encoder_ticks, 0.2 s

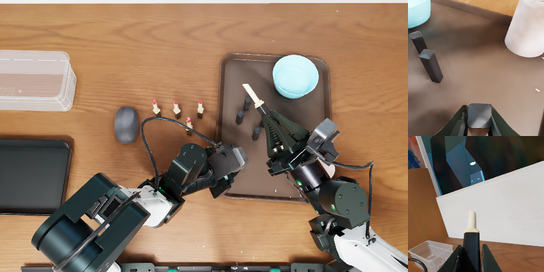R joints 27 65 10 74 -10 22, 281 -79 286, 76 57 29, 64 -70 -30, 14. L joints -41 99 24 46 24 11, 255 -45 71, 37 -81 -45, -91 -42 1, 14. Camera 26 42 908, 34 0 -94, 0 -100 0
2358,2789,2157,2884,1931,2294,14,1584,3179,2322,2571,2317,2170,14

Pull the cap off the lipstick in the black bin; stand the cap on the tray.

2358,2789,2157,2884,1931,2294,0,1575,3212,2295,2612,2300,2169,0
